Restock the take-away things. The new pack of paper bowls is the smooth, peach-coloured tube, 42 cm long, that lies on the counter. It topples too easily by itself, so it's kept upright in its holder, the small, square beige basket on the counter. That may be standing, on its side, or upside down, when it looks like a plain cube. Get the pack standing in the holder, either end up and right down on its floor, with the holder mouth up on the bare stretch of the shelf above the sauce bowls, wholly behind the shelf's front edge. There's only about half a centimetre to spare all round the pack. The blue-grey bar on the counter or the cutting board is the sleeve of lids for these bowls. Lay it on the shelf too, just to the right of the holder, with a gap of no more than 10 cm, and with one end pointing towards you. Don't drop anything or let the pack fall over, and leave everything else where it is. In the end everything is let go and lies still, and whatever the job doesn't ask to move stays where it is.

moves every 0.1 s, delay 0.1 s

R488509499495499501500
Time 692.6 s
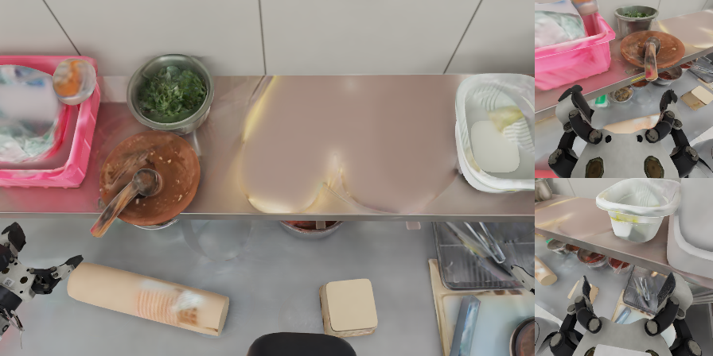C568 R615714301466526590594500535121e627763202 L395708307541525588591501458120e375760212

R475517498490499503500
R467522497488498503500
R467523497488497502500
R468523497488497502500
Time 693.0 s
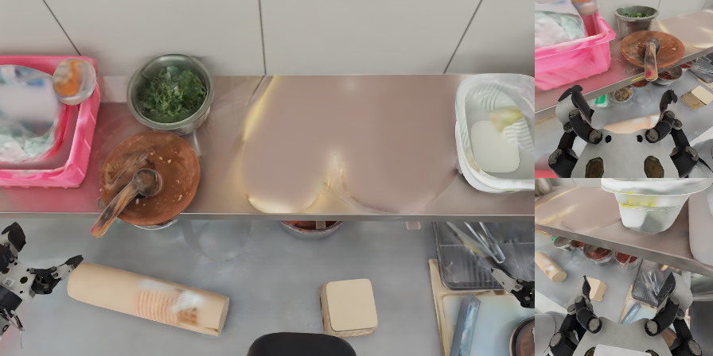C568 R602723300463539584593512536121e628761202 L395708307541525588591501458120e375760212

R468522497488498503500
R468523496488498502500
R468524496488498501500
R468524495487498501500
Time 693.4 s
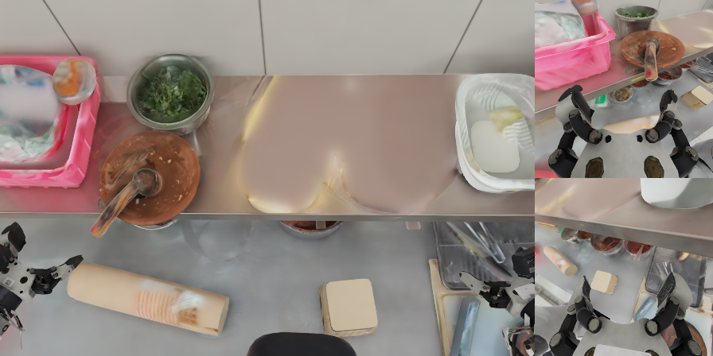C568 R592730299460549577592520534121e629759202 L395708307541525588591501458120e375760212

R469524494487498499500
R470524493488499498500
R469525493488499499500
R470525492487498498500
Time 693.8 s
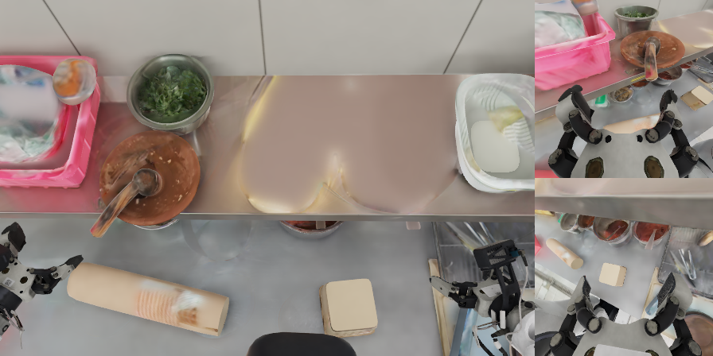C568 R580740297459562567591526531121e631753204 L395708307541525588591501458120e375760212

R471526491487498497500
R471525491488499496500
R482516494493499498500
R482516494492499498500
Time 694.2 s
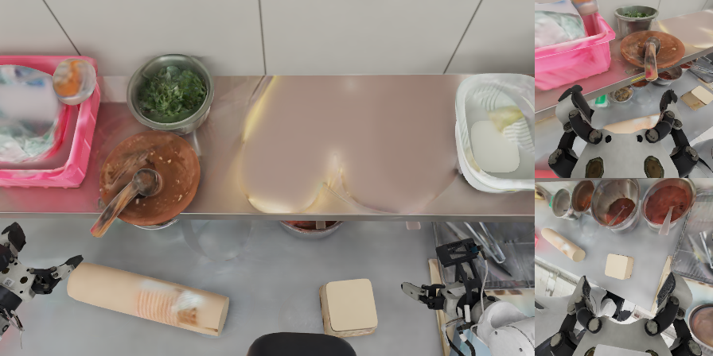C568 R569749294461573556592528528121e633744208 L395708307541525588591501458120e375760212

R477521493489500498500
R472526490487498496500
R472526490488498496500
R473526491488499496500
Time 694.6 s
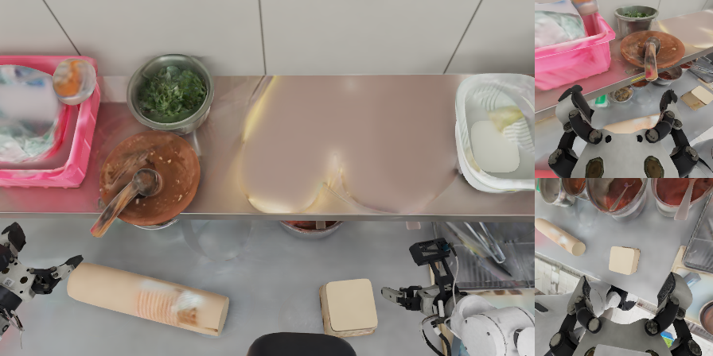C568 R560756292463581545593529524121e633735214 L395708307541525588591501458120e375760212

R474526491487499496500
R476529494487499494500
R477531497488500493500
R480529497489500494500
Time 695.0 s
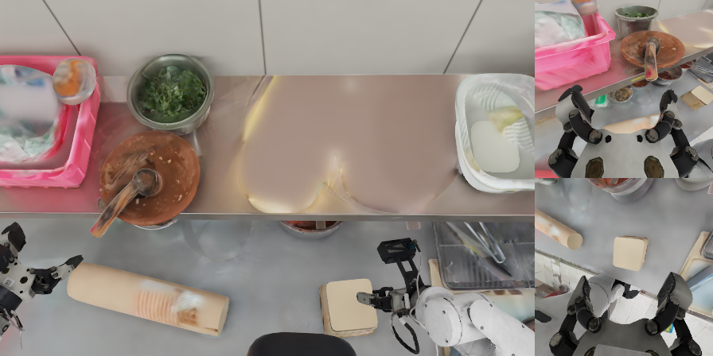C568 R549767290468590530594527519121e631722225 L395708307541525588591501458120e375760212

R484530499489500493500
R485533503489501491500
R487531504491501492500
R490531506492501491500e472475535
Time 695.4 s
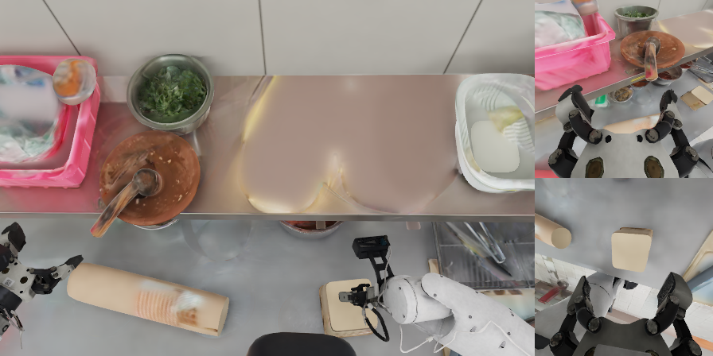C568 R543779291477596517597520515121e623711240 L395708307541525588591501458120e375760212

R491531509492501490500e467474536
R494530509492501490500
R497519506495501494500
R498516504496501495500
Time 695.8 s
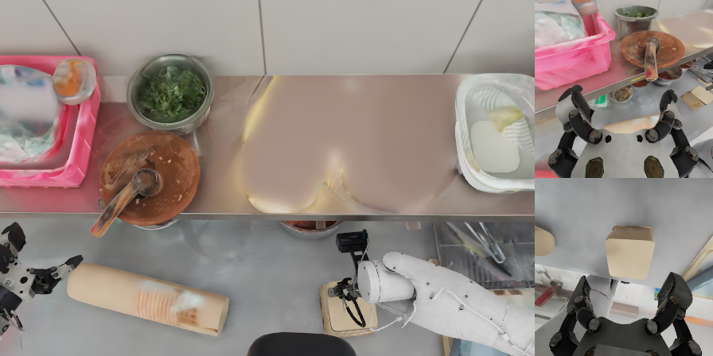C568 R540789294488599508599511512121e612704252 L395708307541525588591501458120e375760212

R497516505496501495500e476486515
R497517504496500495500e474483515
R500512506498501495500
R499509505498501496500
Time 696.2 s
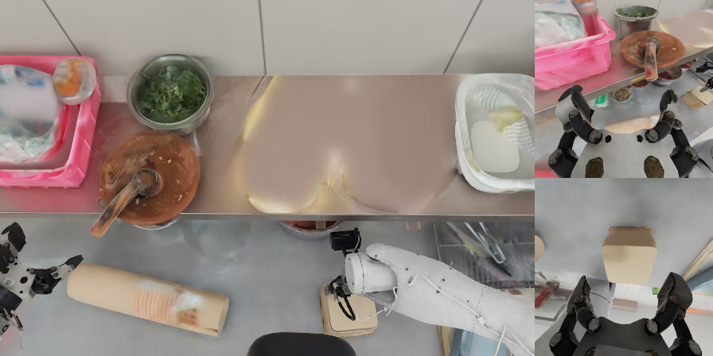C568 R539795297495600503599505511121e604700258 L395708307541525588591501458120e375760212

R499508503498500497500
R499507501e483487504
R499506501499501498500e482484502
R502505504499501497500
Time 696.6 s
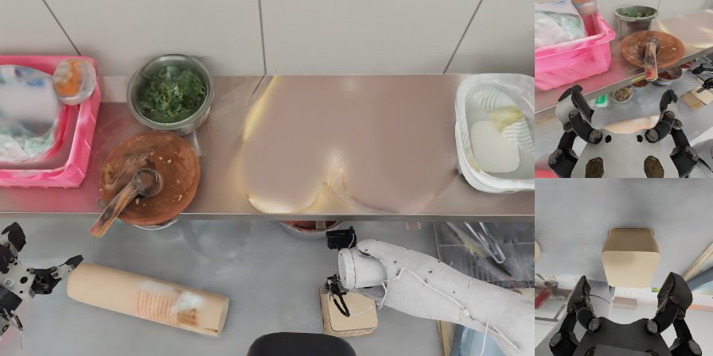C568 R538797297497600501599503510121e600699261 L395708307541525588591501458120e375760212

R501505504
R500506502499500498500
R500504501e487491501
Re490491499
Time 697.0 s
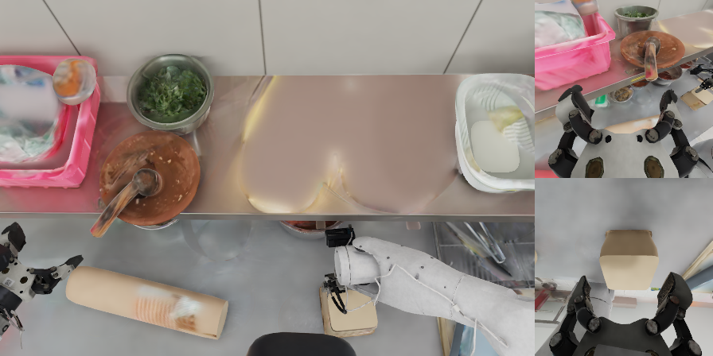C568 R538799298499600500599501511121e596696262 L395708307541525588591501458120e375760212

R502499502
hold
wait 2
R502502500
R502504500500501500500
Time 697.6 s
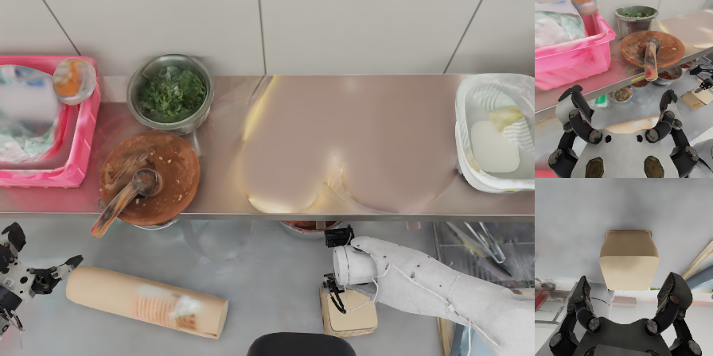C568 R538799298500600500599500510121e594695262 L395708307541525588591501458120e375760212

R503505499
R502505498499501500500e493493498
R502505499e490490498
R503504501501501499500
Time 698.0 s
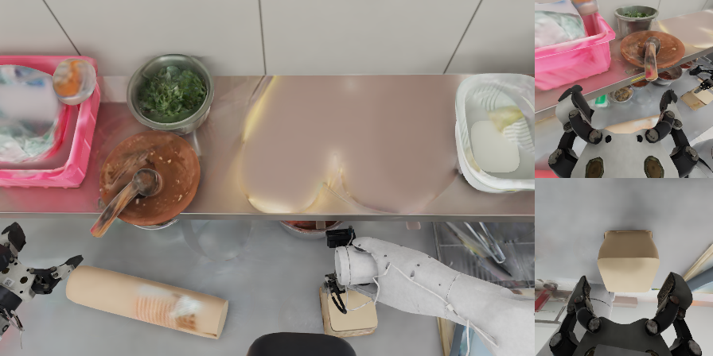C568 R539801298500600499600501509121e593694262 L395708307541525588591501458120e375760212

R503505501
R502504499
R501505498499501500500e493495500
R501506499e491494500
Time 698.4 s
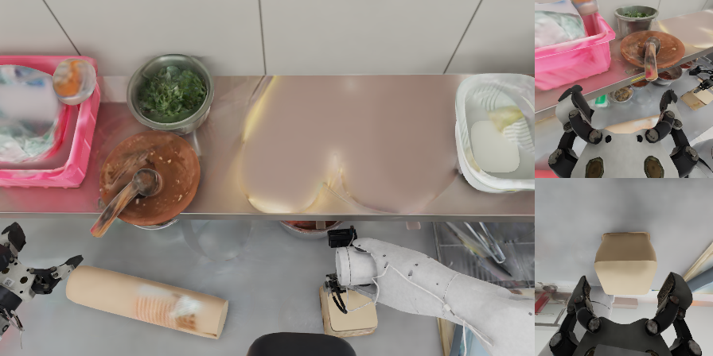C568 R539803298500600500600500508121e591693262 L395708307541525588591501458120e375760212

R502506500
R501504500
R500504499
R500506499
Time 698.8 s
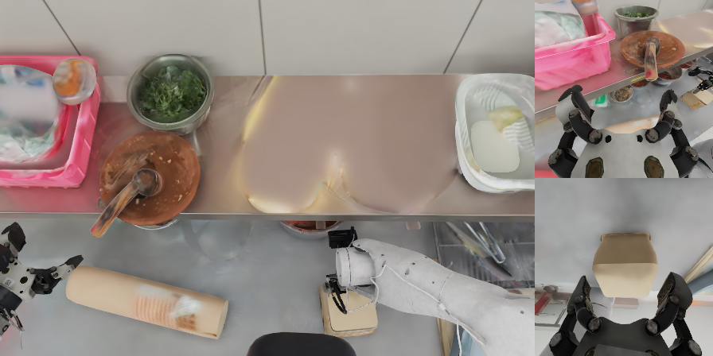C568 R540805298500600500600500507121e589692263 L395708307541525588591501458120e375760212

R500507499e493498502
R500505499e493496501
R501504500
R500505500
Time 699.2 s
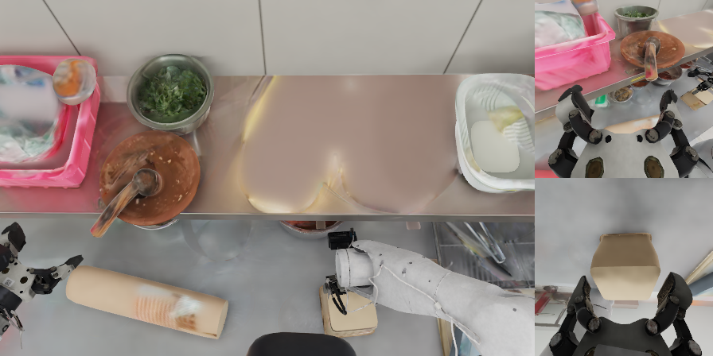C568 R540806298500600500600500507121e588692263 L395708307541525588591501458120e375760212

R500506499
R500505499
R500505499
R500506499
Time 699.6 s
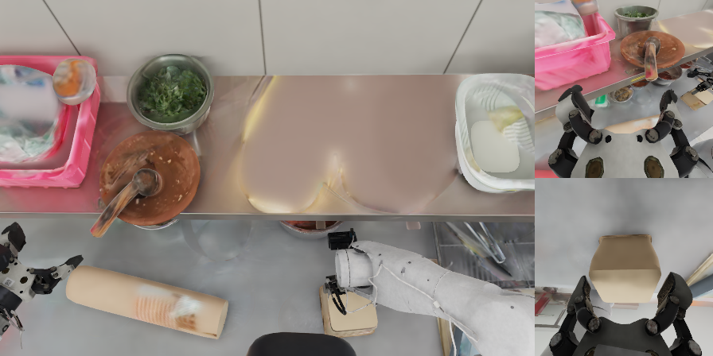C568 R540808298500600500600500507121e587693264 L395708307541525588591501458120e375760212

R500507499e495500502
R500506499e494499502
R500505499
R500505500
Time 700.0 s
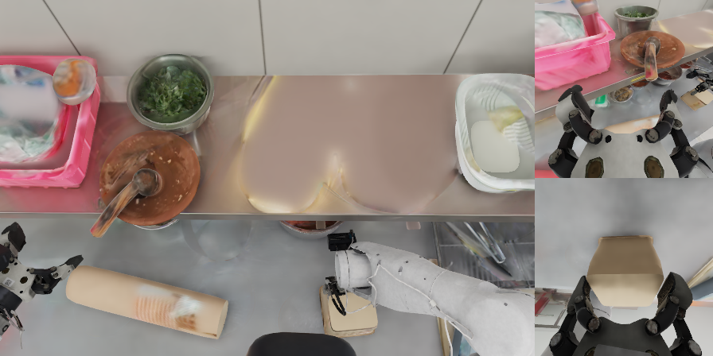C568 R540810298500600500600500507121e586693265 L395708307541525588591501458120e375760212

R500506499
R500506499
R500500500
R500500500
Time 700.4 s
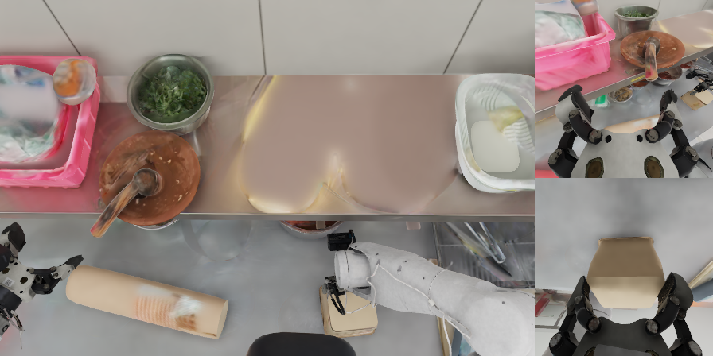C568 R540811298500600500600500507122e586693265 L395708307541525588591501458120e375760212

R500500500
hold
hold
R500500500500500500482
R500500500500500500482
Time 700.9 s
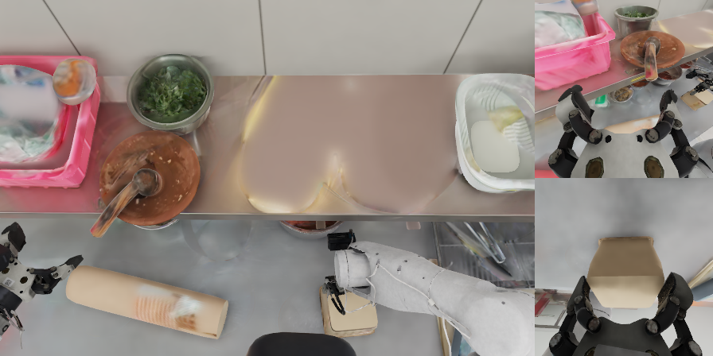C568 R540811298500600500600500507122e586693265 L395708307541525588591501458120e375760212

R500500500500500500483
hold
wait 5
R498495503505495501490
R496490506509491502490
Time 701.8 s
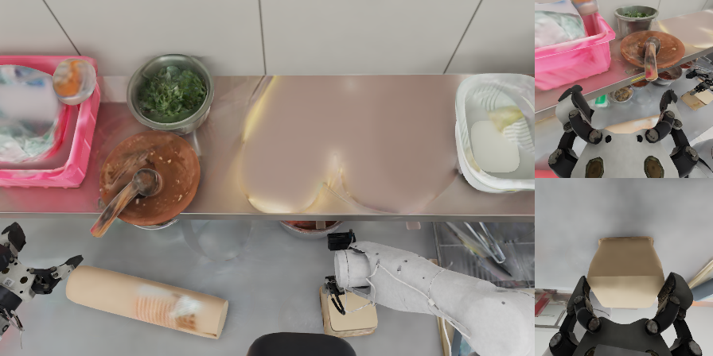C568 R540810299500600503600500510121e586692265 L395708307541525588591501458120e375760212

R495488507510490502490
R495487507510490502488
R495488506511489503492
R495489505511489504500
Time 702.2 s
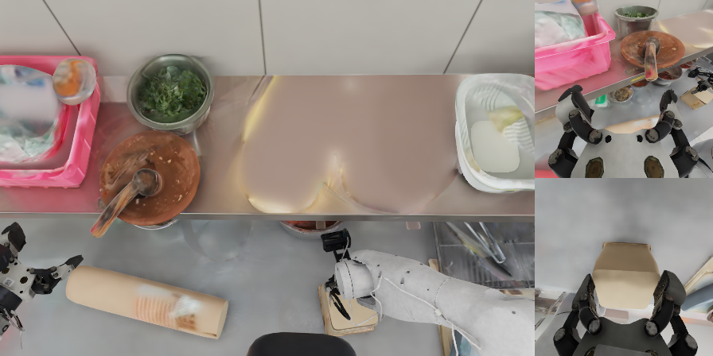C568 R538805303495598518597500525105e589689261 L395708307541525588591501458120e375760212

R497491504510490504500
R497491504509490504500
R497492503509490504500
R498492503510491504500
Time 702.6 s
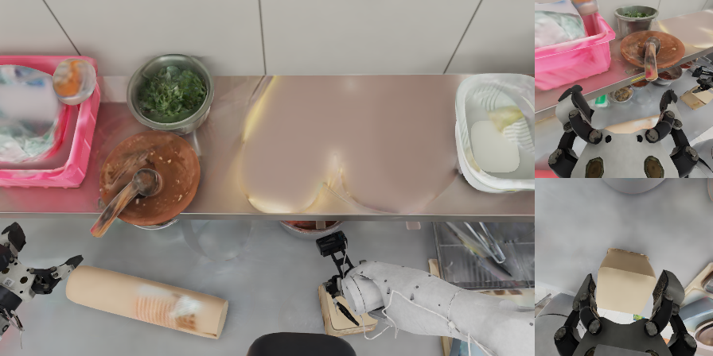C568 R536802305485594532591500541105e594688256 L395708307541525588591501458120e375760212

R498494502510491505500
R498494502509491506500
R499495501509491506500
R499495501509491506500
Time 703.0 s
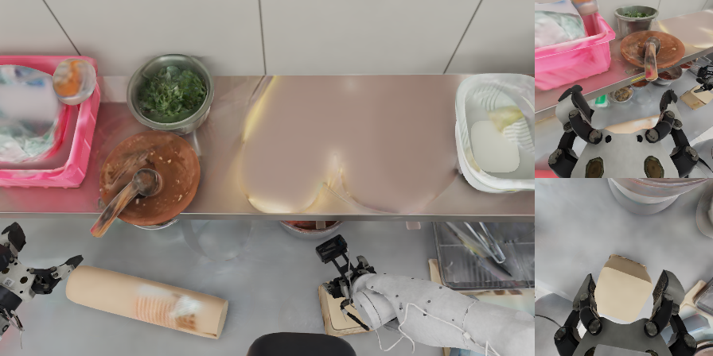C568 R535799307475587541585500552105e598688252 L395708307541525588591501458120e375760212

R499496500509491507500
R499496500509491507500e521510490
R500498499508492507500
R499498499508492508500
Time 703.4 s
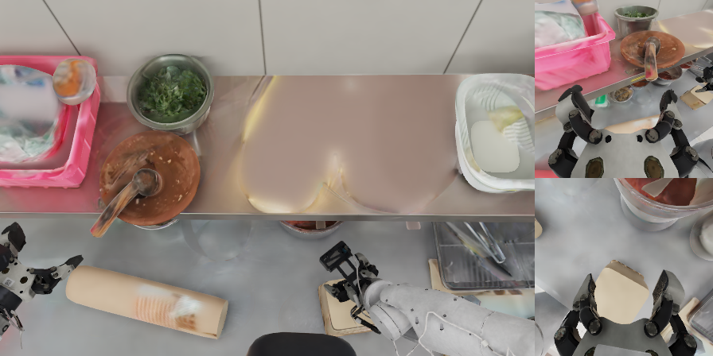C568 R534798307460578548577500564105e605691249 L395708307541525588591501458120e375760212

R500499499508492509500
R500500499508492509500
R500501498507492509500
R501502498507493509500
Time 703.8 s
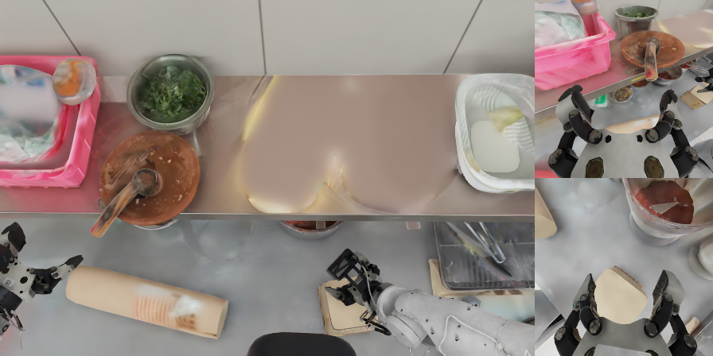C568 R533797307444566551568500574105e611695246 L395708307541525588591501458120e375760212

R502503499507493509500
R501504498506493510500
R501504498506493510500
R501505498506493510500
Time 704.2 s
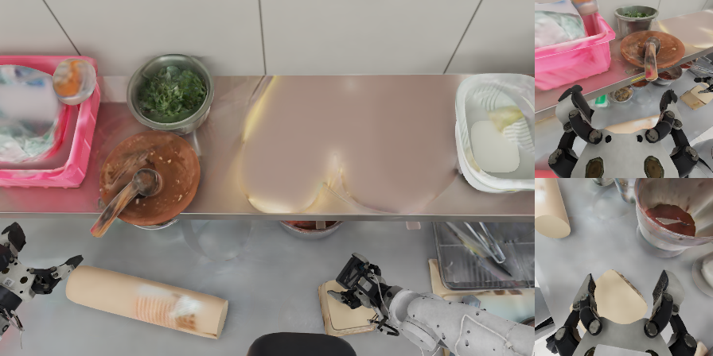C568 R532797306430551550559500581105e616702246 L395708307541525588591501458120e375760212

R500507497506494511500
R500508497506494511500
R500509496505493511500
R500509497505493511500
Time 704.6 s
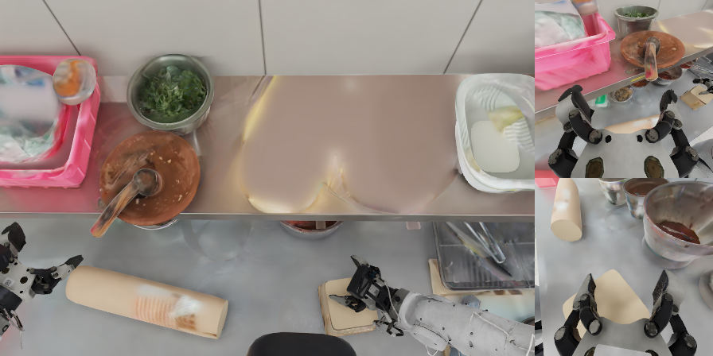C568 R531799305417532545548500588105e619713249 L395708307541525588591501458120e375760212

R499510496505495511500e506531507
R499510496504496510500e504529506
R499508497503497508500
R499507498502497506500
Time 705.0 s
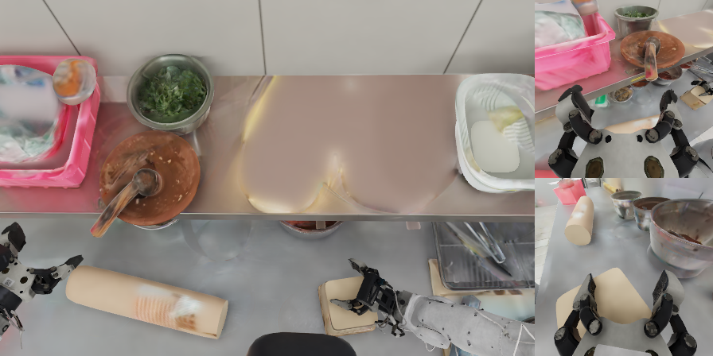C568 R531801304411518542543500590105e620721252 L395708307541525588591501458120e375760212

R499507497501497505500
R499510496501497504500
R499513494500497503500
R500515493499497502500
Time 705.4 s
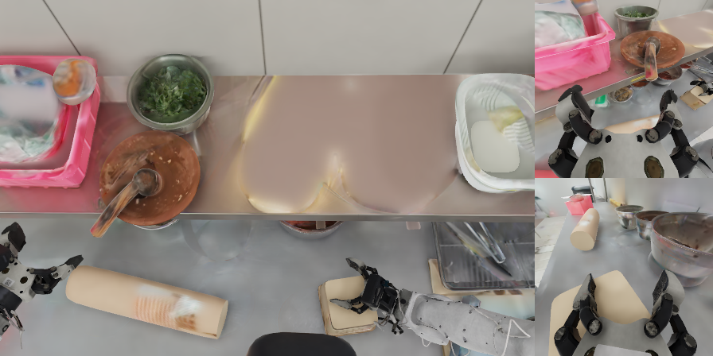C568 R530800304408508539539499592105e619725254 L395708307541525588591501458120e375760212

R502516493
R500500500500500500500
R500500500500500500500
R502499502
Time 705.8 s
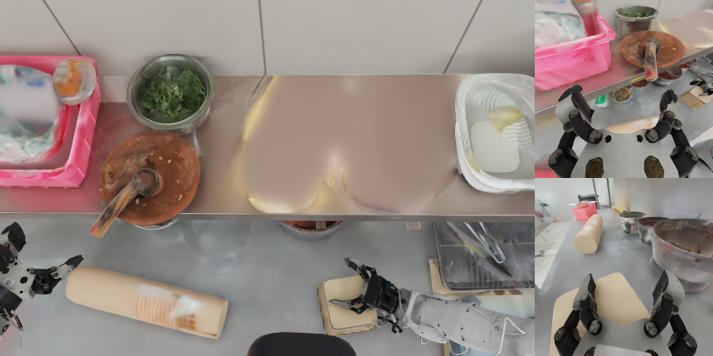C568 R529799304408506538538499593105e619726255 L395708307541525588591501458120e375760212

R502498502
R502499502
hold
hold
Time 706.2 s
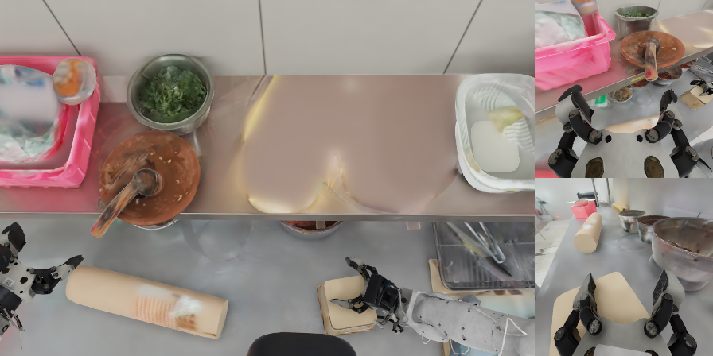C568 R530799304408508537537499593105e619722252 L395708307541525588591501458120e375760212

R502487499499499497500
R503474498499497494500
R506476499500494489500
R508489498500492485500
R509496496499491483506
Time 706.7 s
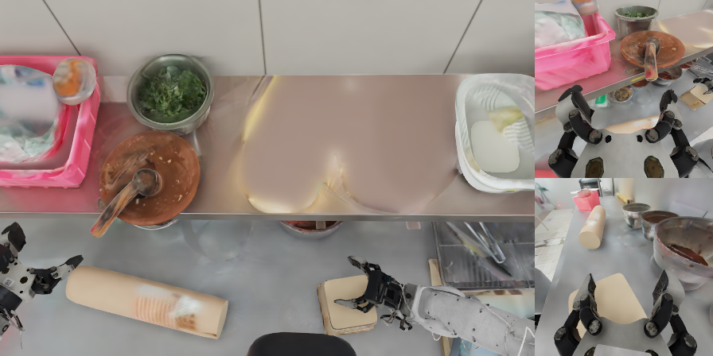C568 R533794302408525528528497596105e619712248 L395708307541525588591501458120e375760212

R508496496499491483506
R509496496499491483507e492472491
R509496496499491483500e490473492
R508496496499492483505
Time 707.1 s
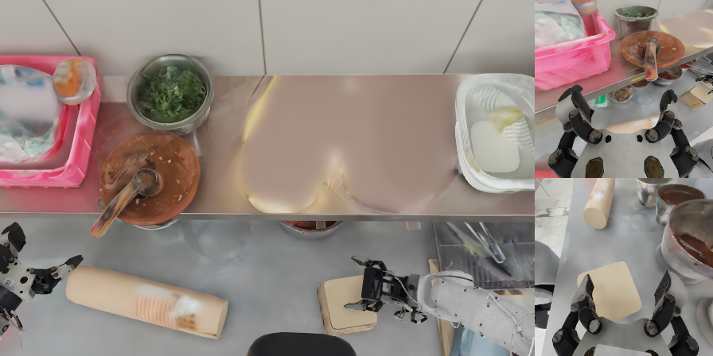C568 R536793300414548515515495599113e614701246 L395708307541525588591501458120e375760212

R508497496499492483500
R508498496499492483505
R508500496499493482500
R507501497499493482500
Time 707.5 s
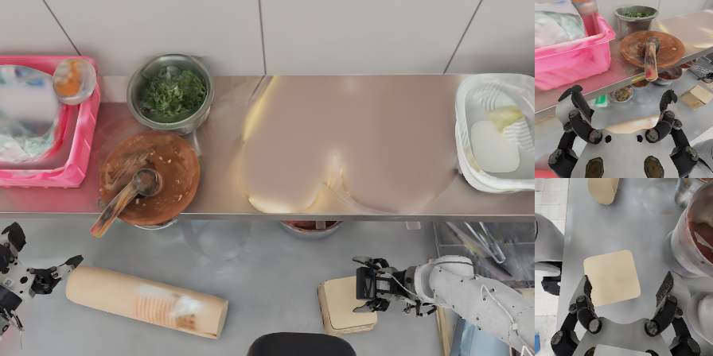C568 R540794298426566506505496600118e608692246 L395708307541525588591501458120e375760212

R506501496500493482500e478479499
R506502496501494482500e477481499
R505501495500495482500
R505503495500495481500
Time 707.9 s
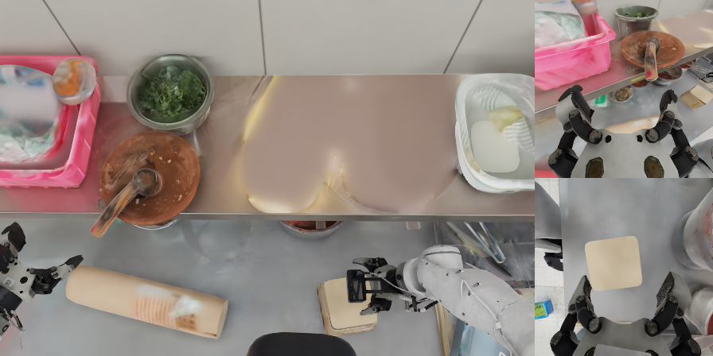C568 R543795296445584500496498600118e597683247 L395708307541525588591501458120e375760212

R505505496501496481500
R505506495502496481500
R505507495502496481500e467487501
R501504496501498489500e482494500
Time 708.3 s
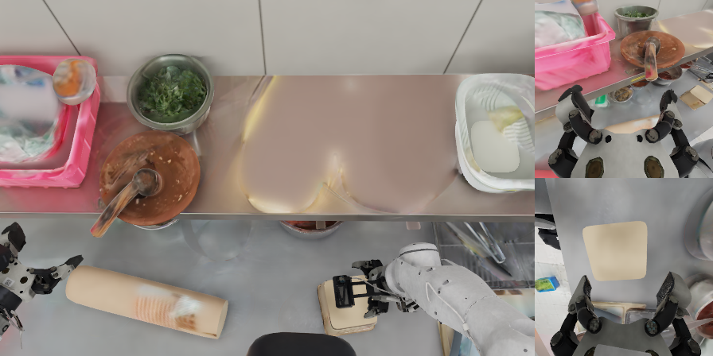C568 R546798294470595498491499600118e584676248 L395708307541525588591501458120e375760212

R500503496501498491500
R503504497501498488500
R502504497501498488500
R500502498501498493500
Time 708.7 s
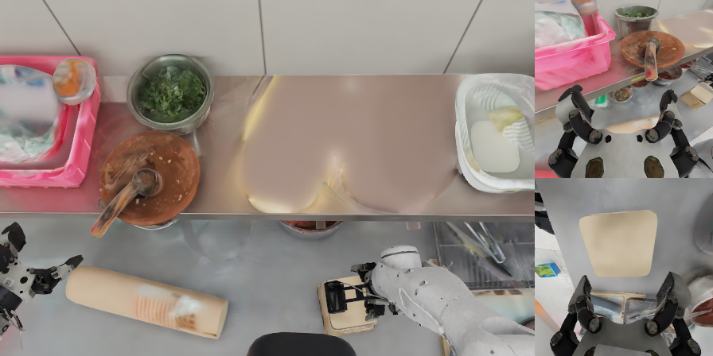C568 R547799293486599499489500599118e574674248 L395708307541525588591501458120e375760212

R501502498501498494500
R502503498501499491500
R502504497501499489500
R501503497501498491500e483500502
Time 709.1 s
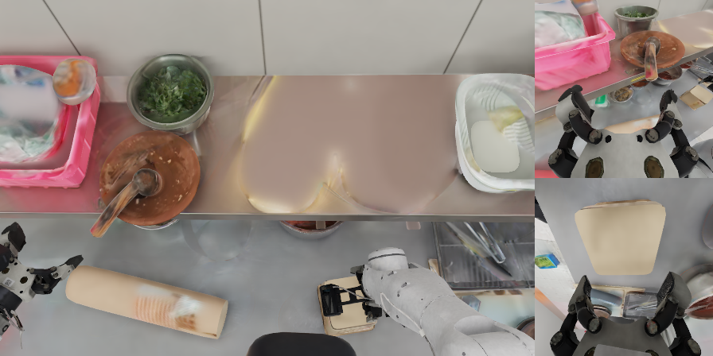C568 R548800292496600499488500599118e568673249 L395708307541525588591501458120e375760212

R500502498500498496500e494501501
R499501499
hold
hold
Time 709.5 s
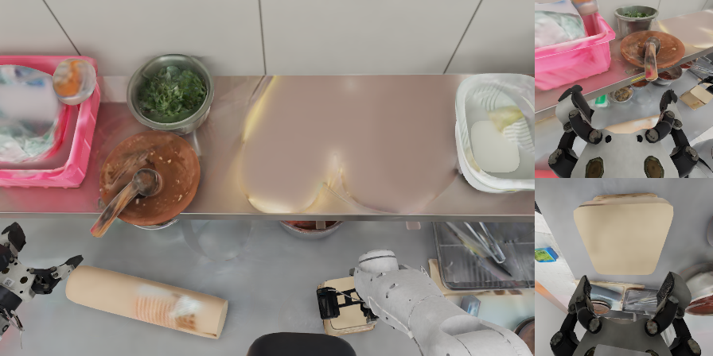C568 R548801292500600499486501599118e565673249 L395708307541525588591501458120e375760212

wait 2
R499503499
R499505499
R499506498
R499504498
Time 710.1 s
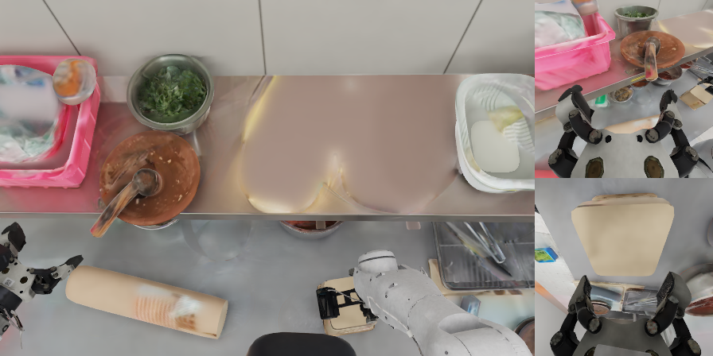C568 R548802292500600500486500599118e564674250 L395708307541525588591501458120e375760212

R500504498
R500505499
R500506498
R500506498
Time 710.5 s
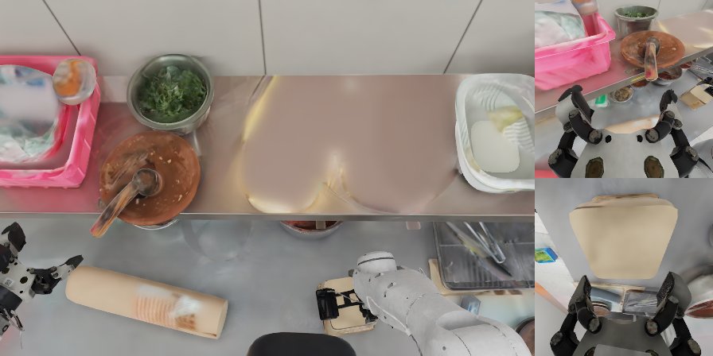C568 R548804292500600500486500599118e564675252 L395708307541525588591501458120e375760212

R500506498
R500505499
R500505499
R500506500
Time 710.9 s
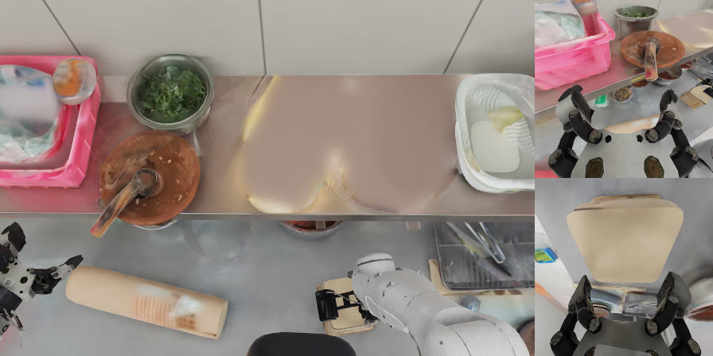C568 R547806291500600499486501599118e564676253 L395708307541525588591501458120e375760212

R501505500
R501505500
R500505500
R500505500
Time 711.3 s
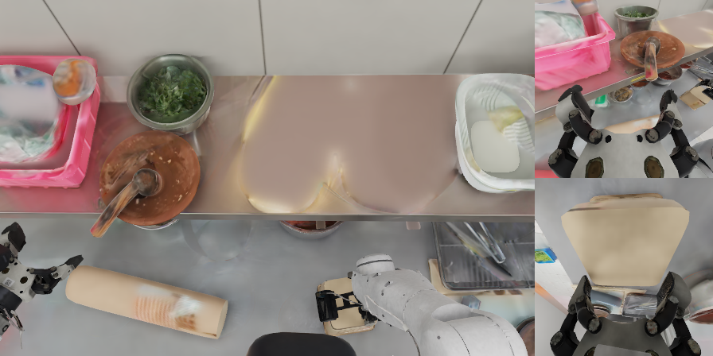C568 R548808291500600499486501599118e564677254 L395708307541525588591501458120e375760212

R500505500
R500506500
R500505500
R500500500
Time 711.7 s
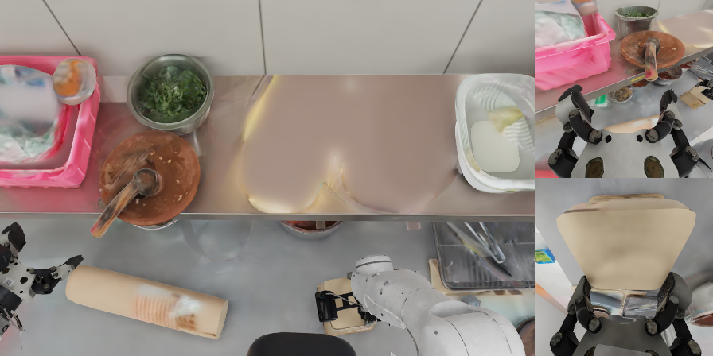C568 R547810291500600499486501599120e564677255 L395708307541525588591501458120e375760212

R500500500
R500499500
hold
R501499500500500501492
R501500500500500501492
R503499500499500504493
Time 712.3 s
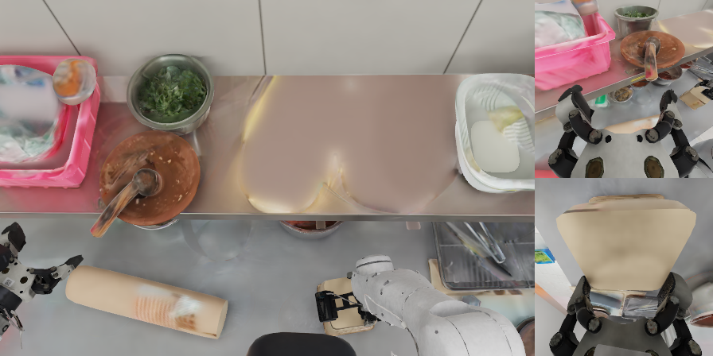C568 R547809291499600499486501599120e565678255 L395708307541525588591501458120e375760212

R505499500499500506490
R508499501499501508504
R509499501498501509500
R511498501498501510500
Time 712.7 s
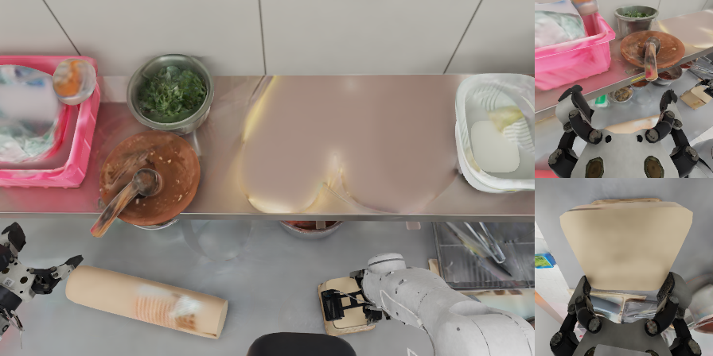C568 R549809292488599498485501599119e573678255 L395708307541525588591501458120e375760212

R511498502498501510500
R512499502498501511500
R511500502498501512500
R507501501498501507500
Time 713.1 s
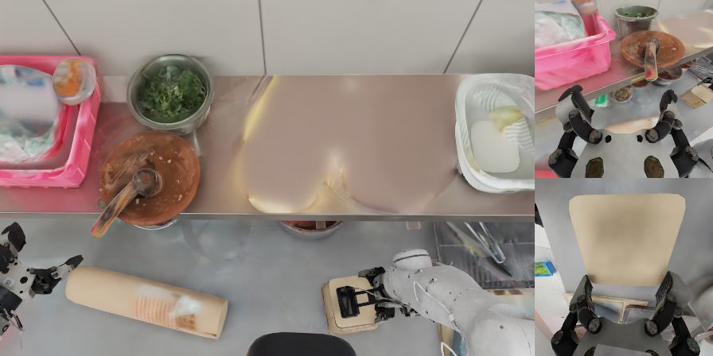C568 R554808292472596495485501599114e586682254 L395708307541525588591501458120e375760212

R506500501499501506500e523509497
R505500501499500507500e525511496
R506500502499501508500
R504501502499501505500
